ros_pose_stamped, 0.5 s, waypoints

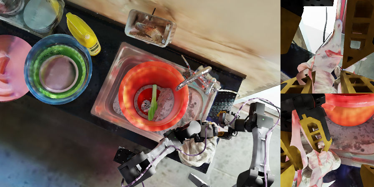R 328 -59 338, -24 72 -65, 97 20 -14, 74. L 294 -44 320, 45 -78 -43, -87 -50 1, 24. Camera 141 263 1675, 13 5 -99, 40 -92 0
right_pose: {position: {x: 0.3277, y: -0.0590, z: 0.3380}, orientation: {x: -0.596, y: -0.686, z: -0.213, w: 0.359}}
right_gripper: {position: 0.0743}
left_pose: {position: {x: 0.2944, y: -0.0440, z: 0.3204}, orientation: {x: 0.732, y: -0.422, z: 0.462, w: 0.270}}
left_gripper: {position: 0.0245}

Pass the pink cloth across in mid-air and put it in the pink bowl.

right_pose: {position: {x: 0.3319, y: -0.1046, z: 0.3472}, orientation: {x: -0.676, y: -0.621, z: -0.237, w: 0.318}}
right_gripper: {position: 0.0740}
left_pose: {position: {x: 0.2795, y: -0.0149, z: 0.3302}, orientation: {x: 0.759, y: -0.404, z: 0.455, w: 0.231}}
left_gripper: {position: 0.0000}
